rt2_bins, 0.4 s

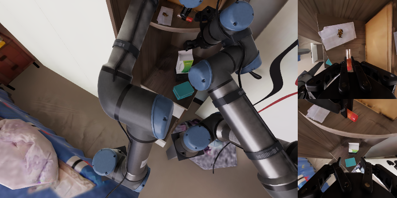R 375 -293 1103, 48 -2 -88, -3 -100 1, 69. L 512 -283 1169, 30 -5 -95, 69 -68 25, 16. Camera -78 36 1648, 41 -10 -91, -24 -97 0

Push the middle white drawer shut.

0 128 128 128 128 128 128 57 128 128 129 128 128 128 167
